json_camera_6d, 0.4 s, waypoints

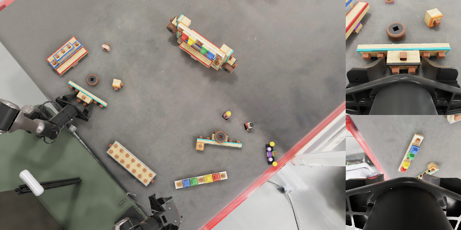R 2 341 1249, 49 -16 86, -49 -87 11, 71. L -392 -64 1499, 40 -56 73, 84 53 -6, 77. Camera 1498, 0 -14 -99
{"right": {"position": [0.002, 0.341, 1.249], "rotation": [-0.726, 0.470, 0.502, -0.486, -0.867, 0.109], "gripper": 0.071}, "left": {"position": [-0.392, -0.064, 1.499], "rotation": [0.352, -0.637, -0.686, 0.845, 0.531, -0.060], "gripper": 0.077}}

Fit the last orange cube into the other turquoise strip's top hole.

{"right": {"position": [0.002, 0.341, 1.250], "rotation": [-0.723, 0.475, 0.501, -0.491, -0.864, 0.111], "gripper": 0.072}, "left": {"position": [-0.390, -0.053, 1.455], "rotation": [0.348, -0.639, -0.686, 0.847, 0.528, -0.063], "gripper": 0.077}}
